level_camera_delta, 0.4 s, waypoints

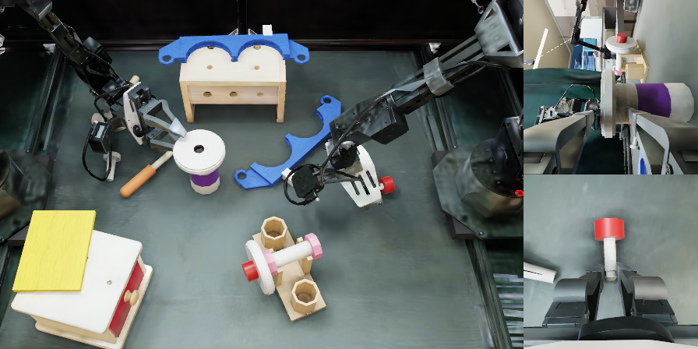R 215 836 517, 32 94 10, 28 1 -96, 11. L -134 756 571, 76 0 -65, 0 100 1, 38. Camera 857, 2 84 55, 100 -2 0

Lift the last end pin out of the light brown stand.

R503501501500501500489 L500498500500500499501
